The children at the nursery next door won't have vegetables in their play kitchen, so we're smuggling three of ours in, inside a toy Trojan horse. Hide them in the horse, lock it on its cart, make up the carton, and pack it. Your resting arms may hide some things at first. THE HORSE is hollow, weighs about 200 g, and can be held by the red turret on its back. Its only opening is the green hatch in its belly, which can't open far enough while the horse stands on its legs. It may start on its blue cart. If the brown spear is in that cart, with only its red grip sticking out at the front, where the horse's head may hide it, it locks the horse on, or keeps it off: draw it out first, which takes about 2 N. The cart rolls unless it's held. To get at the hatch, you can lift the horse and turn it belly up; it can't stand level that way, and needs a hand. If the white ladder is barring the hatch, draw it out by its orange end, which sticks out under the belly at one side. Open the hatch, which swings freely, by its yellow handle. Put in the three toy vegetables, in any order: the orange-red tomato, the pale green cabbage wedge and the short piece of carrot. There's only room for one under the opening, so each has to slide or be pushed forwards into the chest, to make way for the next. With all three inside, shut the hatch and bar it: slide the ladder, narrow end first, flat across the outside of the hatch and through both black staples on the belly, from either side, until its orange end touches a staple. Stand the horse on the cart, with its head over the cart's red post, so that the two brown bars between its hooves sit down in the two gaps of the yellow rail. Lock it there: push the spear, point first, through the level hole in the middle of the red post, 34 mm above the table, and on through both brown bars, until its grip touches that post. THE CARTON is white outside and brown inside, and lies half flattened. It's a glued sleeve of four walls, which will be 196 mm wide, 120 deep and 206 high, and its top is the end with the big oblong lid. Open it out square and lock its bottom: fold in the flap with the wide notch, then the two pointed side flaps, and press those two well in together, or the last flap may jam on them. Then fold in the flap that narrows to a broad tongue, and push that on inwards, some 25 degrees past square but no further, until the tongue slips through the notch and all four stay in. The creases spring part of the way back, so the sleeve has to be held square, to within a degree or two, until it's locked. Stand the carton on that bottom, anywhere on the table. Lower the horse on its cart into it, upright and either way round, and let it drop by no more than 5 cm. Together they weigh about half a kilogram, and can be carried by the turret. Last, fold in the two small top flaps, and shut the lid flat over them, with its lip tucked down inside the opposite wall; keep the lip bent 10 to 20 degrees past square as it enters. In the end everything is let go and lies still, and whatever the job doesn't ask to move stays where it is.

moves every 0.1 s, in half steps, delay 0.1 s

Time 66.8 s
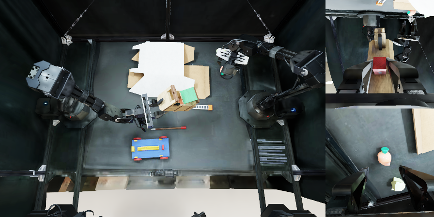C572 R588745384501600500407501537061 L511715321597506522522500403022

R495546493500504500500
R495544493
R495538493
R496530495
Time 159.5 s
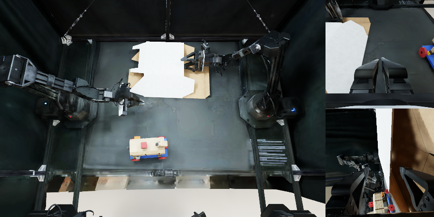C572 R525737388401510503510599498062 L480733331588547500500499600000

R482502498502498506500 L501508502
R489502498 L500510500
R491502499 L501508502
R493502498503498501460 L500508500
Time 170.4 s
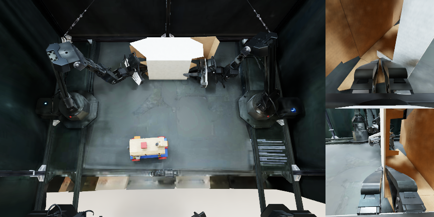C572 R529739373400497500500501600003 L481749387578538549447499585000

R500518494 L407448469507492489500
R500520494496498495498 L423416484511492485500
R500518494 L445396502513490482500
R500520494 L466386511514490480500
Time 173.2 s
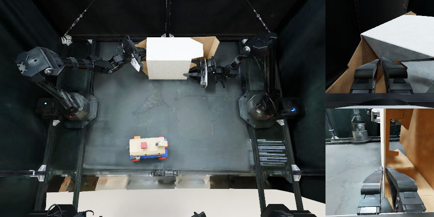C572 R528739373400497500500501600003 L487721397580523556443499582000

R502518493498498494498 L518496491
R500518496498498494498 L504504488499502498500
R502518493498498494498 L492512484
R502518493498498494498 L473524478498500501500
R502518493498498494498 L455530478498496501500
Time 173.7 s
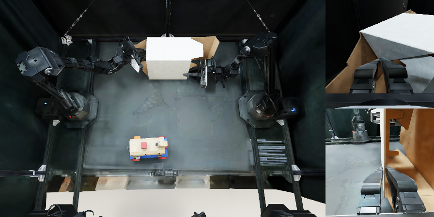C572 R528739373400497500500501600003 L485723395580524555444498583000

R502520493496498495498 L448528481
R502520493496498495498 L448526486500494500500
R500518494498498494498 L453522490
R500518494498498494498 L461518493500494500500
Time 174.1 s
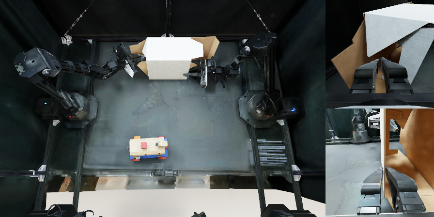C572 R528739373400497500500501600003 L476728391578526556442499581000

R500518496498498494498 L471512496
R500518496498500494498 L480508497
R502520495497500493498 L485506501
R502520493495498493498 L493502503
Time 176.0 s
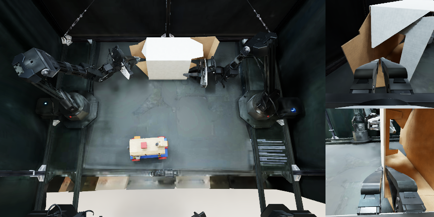C572 R528739373400497499499501600003 L473729390578526557441499581000

R501518491498498494498 L496506501
R502518493498498494498 L498504501
R502518493496498495498 L498506501
R502518493495498493498 L496506500
R502518493497498493498 L497506499
R500518496498500494498 L498506501
R502520493495500493498 L498504501
R501520491495498493498 L497506499
R501512497489498493498 L492520495495498504500
R501504504483498494498 L483532494492498507500
R502492510474498495498 L474556487486498514500
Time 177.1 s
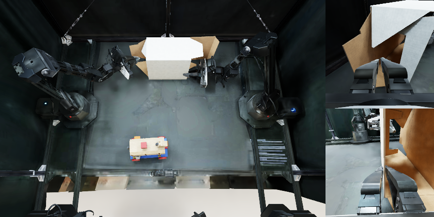C572 R528739373400498500500505600003 L472730390577527558440499580000

R502476516471498496498 L466574483484498519500
R501470519469498497498 L459584483483496522500
R501470519471498498498 L459588483483496522500
R499474515478498498498 L470578488487496516500
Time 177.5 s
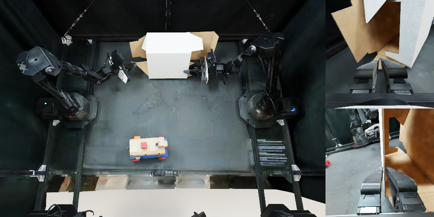C572 R529735377400500500499524597003 L466743387573541555440499580000

R499476513482498498498 L480566493492498512500
R499482509487498501498 L490552497494498507500
R500488506492498501498 L494546500
R500492504 L496538501
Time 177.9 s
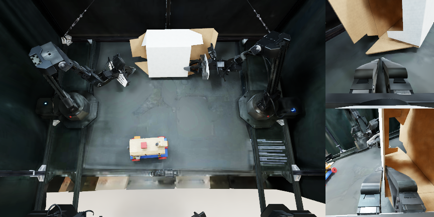C572 R529732378400500499499533594003 L463753386570547554439499579000

R499492503 L499530503
R499496503 L501520504
R499494503 L503514503
R499496503 L499512503
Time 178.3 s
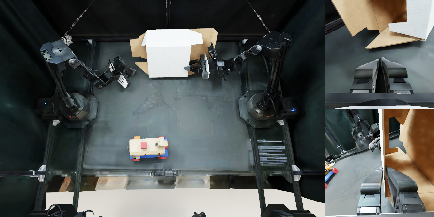C572 R529732378400500499499534594003 L464755387570546555439499579000

R499496503 L497512499
R499496503 L504512505
R499494503 L509512512
R499496503 L516510520
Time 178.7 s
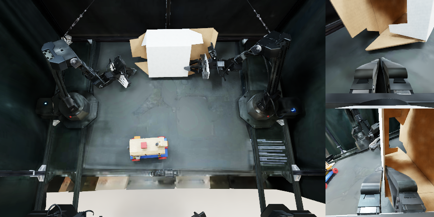C572 R529732378400500498499534594003 L466755388570546555439499579000

R499496503 L517512523498496501500
R498496501 L520510525
R498496501 L520512525
R499496503 L517510521
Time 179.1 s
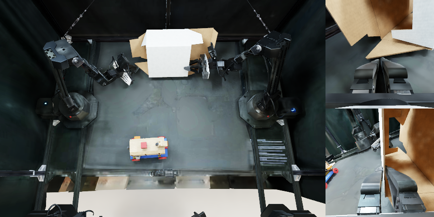C572 R529732378400500498498534594003 L470755393570545556438499579000

R499496503 L513510517
R499496503 L509508514
R498496501 L505510509
R498496501 L500510506
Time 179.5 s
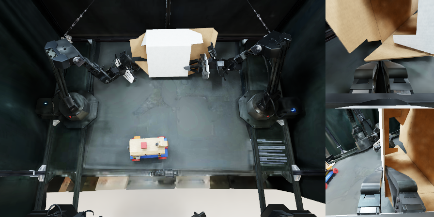C572 R529732378400500498498534594003 L471755395570545556438499578000

L499510503
L500500504
L498490507
R499504496508500499498 L502474510498496501500
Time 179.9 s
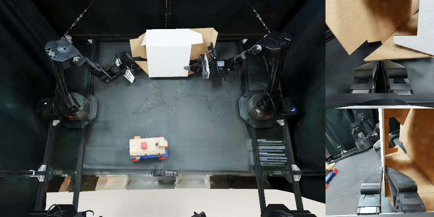C572 R529732379400500498498534594003 L471755395569546555438499579000

R498512490515500501498 L507460512
R499526481522500500498 L519452510505500492500
R501540474525500499498 L531450508510504488500
R503546469525500499498 L539456502512506487500
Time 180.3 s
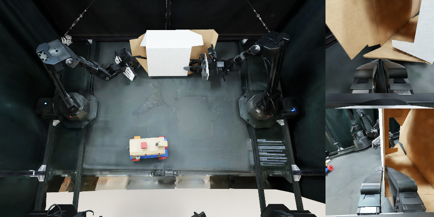C572 R528734378400499499499520598003 L472750396569546556437499578000

R501546468523498498498 L548460497511508485500
R501540470516498498498 L555466492510510486500
R503536473512498498498 L557474491508510488500
R503532475507498497498 L557486491505510492500
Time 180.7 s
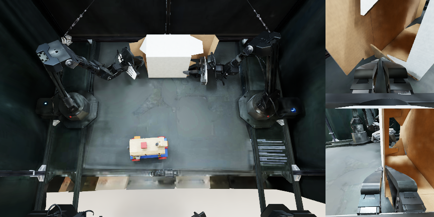C572 R528739375400498500500504600003 L478746396574539556440499580000

R504528477503498497498 L558490491506510493500
R503522480 L551492494504508494500
R503522480497498493498 L544498492503508497500
R503522480495498493498 L538496492503508497500
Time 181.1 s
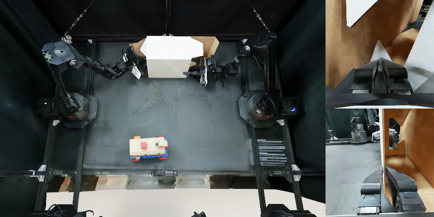C572 R528739375400496501500501600003 L484746397576536554442500581000

R503522480495496493498 L531498491501508497500
R504522481495496493498 L527496488501506497500
R504520481495496493498 L523494487501506497500
R503520480495496493498 L520494486501506497500
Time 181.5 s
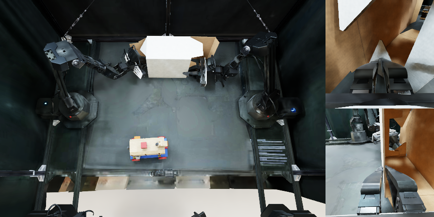C572 R528739375400497501501501600003 L486746397576536554442500582000

R503520480495496493498 L521494488501506497500
R504520481495496493498 L499492475
R503520480495496493498 L476488464502504499500
R504520481495496493498 L443482451
R504520481495496493498 L421476449499498498500
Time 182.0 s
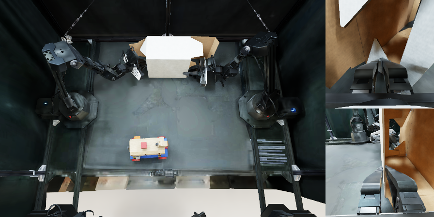C572 R528739375400497501501501600003 L481745393577537553443499582000

R504522481495496493498 L409476464501506497500
R504522481495496493498 L406480478501514497500
R504520481495496493498 L418484510501526497500
R503520480495496493498 L449490513501524497500
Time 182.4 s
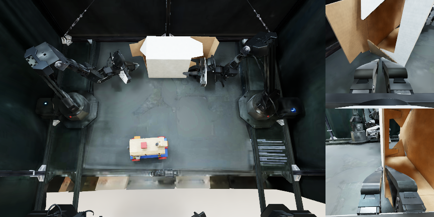C572 R528739375400497501501501600003 L465741390582535546451500587000

R504520481495496493498 L458492520504532499500
R504520481495496493498 L478494508502528499500
R503522480495496493498 L468494529503534497500
R504522481495496493498 L465496537501544497500
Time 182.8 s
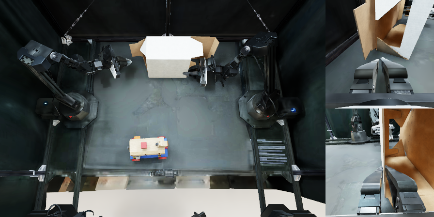C572 R528739375400497501501501600003 L460740392588534532466500594000

R504520481495496493498 L462496553501548497500
R504520481495496493498 L470498556502548499500
R503522480495496493498 L489500549502546499500
R504520481496496495498 L499500549502540499500
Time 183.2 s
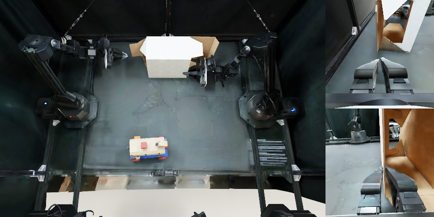C572 R528739375400497501501501600003 L454739402594533507493499600000

R504520481495496493498 L505500541500532500500
R504520481495496493498 L505496537502524499500
R504520481495496493498 L504496528501516497500
R504520481495498493498 L502496523499510498500
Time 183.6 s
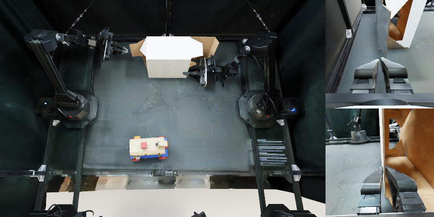C572 R528739375400497501501501600003 L455739408594533490510499599000

R504520481495498493498 L501498513
R504520481496496495498 L501496508
R504520481495496493498 L500496506
R504520481495496493498 L502496506
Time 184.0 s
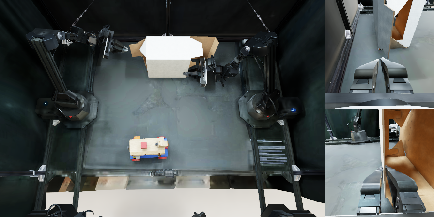C572 R528739375400497501501501600003 L455739409594533489512499599000

R504522481495496493498 L504496505
R504520481495496493498 L502496506
R504520481495496493498 L503496507
R504522481495496493498 L502496506
R504522483495498493498 L502496506
R504520481496496495498 L502496506
R504520481495496493498 L502496506
R504522481495496493498 L502496506
R504520481495496493498 L502494506
R504520481495496493498 L502496506
R504520481495496493498 L504496505
R504520481495496493498 L503494507
R504520483495498493498 L502494506
R504520481495496493498 L502494506
R504520481495496493498 L502496506
R504522481495496493498 L502496506
R504520481496496495498 L502496506
R504520481495496493498 L502496506
R504522483495498493498 L502496506
R504520483495498493498 L502496506
R504520481495496493498 L501498504
R504522481495496493498
R504520483495496493498
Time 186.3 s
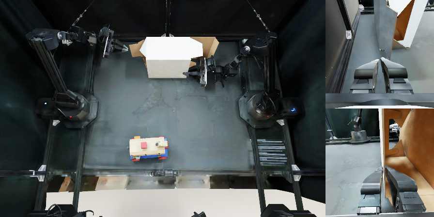C572 R528739375400497500500501600003 L455739409594533489512499599000

R504520483495496493498
R504522483491496493498 L514496503502502499500
R505520485487496494498 L524494506502504499500
R504520488487498494498 L541494502500506500500
R505520485489498493498 L553496493500510500500
R503520486492498495498 L542500469500508500500
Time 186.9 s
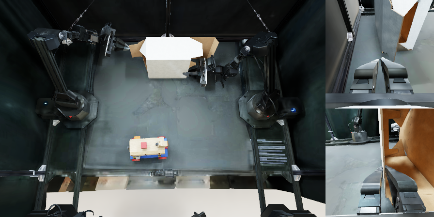C572 R528739374400497500500503600003 L460738410594532487514499599000

R503520486493496494498 L524502450
R503520486493496494498 L515504439498496501500
R505520485493498494498 L516496436501492502500
R504520488493498494498 L523496436503488501500
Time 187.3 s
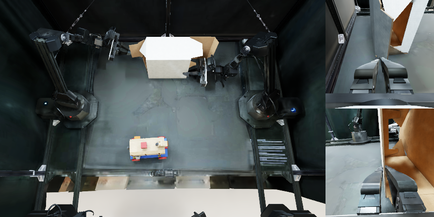C572 R528739374400497500500503600003 L464739401594532489511501599000

R504520488493498494498 L528498434503488501500
R504520488493498494498 L534498438503488501500
R503522486493498494498 L539500440500486500500
R505520490493498494498 L546500442500488500500
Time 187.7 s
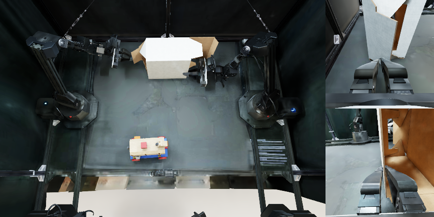C572 R528739374400497499499504600003 L467739395595532500501500600000

R505522492493500494498 L554500439500490500500
R505522492493500494498 L557500442501492502500
R504520494493500494498 L557502446501494502500
R504522494493500494498 L548500458501494502500
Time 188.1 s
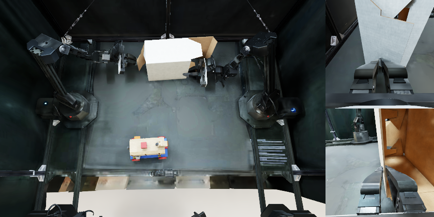C572 R528739373400497498498504600003 L476739389594532509491500600000

R504520494493500494498 L542500463501496502500
R504520494495500493498 L531500469
R505520492493500494498 L524500472
R504520494493500494498 L514498475
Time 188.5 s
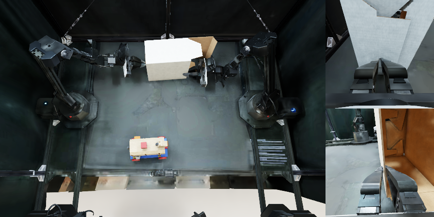C572 R528739373400497498498504600003 L481739387594533513486501599000

R504520494493500494498 L510498477
R504520494493500494498 L509498479
R504520494493500494498 L509500478
R504520494495500493498 L509500478503506501500
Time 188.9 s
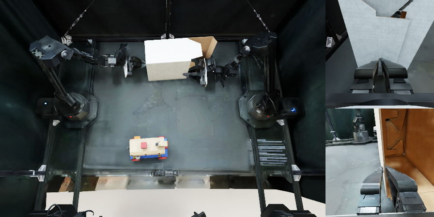C572 R528739373400497498498504600003 L481739387594533513486501599000

R504522494493500494498 L507498478
R504520494493500494498 L507500478502506499500
R505522492493500494498 L508500476503506501500
R504520494495500493498 L507500478502506499500
